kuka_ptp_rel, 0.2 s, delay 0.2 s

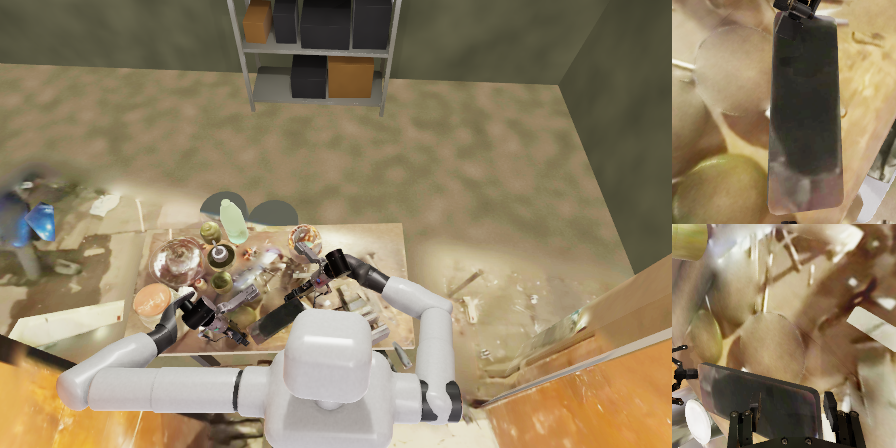R joints 59 13 -80 -74 124 53 -28, 364 143 34, -15 59 -80, 47 -66 -58, 59. L joints -28 96 65 -121 -57 40 -26, 225 304 13, 3 -33 -94, -73 -65 21, 0. Camera -120 -4 1319, 53 1 -85, 5 -100 2

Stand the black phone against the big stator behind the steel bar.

R: GRIP(60.4)
L: PTP_REL {A1 0.12, A2 -0.16, A3 0.08, A4 0.13, A5 0.09, A6 -0.08, A7 0.14}
